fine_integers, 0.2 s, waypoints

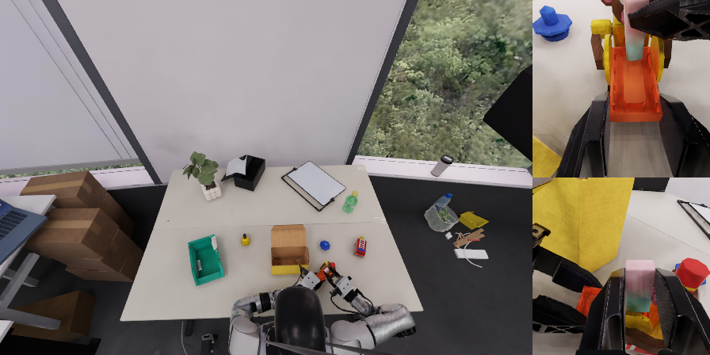R 259 -166 80, 80 58 -17, 60 -76 23, 19. L 246 -137 28, 54 -73 -41, -80 -60 0, 31. Camera -57 70 1039, 65 3 -76, 3 -100 -1
25856,-16638,7961,-20205,-9366,-18435,1924,24599,-13650,2809,20507,-10328,13216,3073

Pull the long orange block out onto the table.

25870,-16386,8034,-20054,-9478,-18438,0,24588,-13654,2809,20490,-10344,13195,0
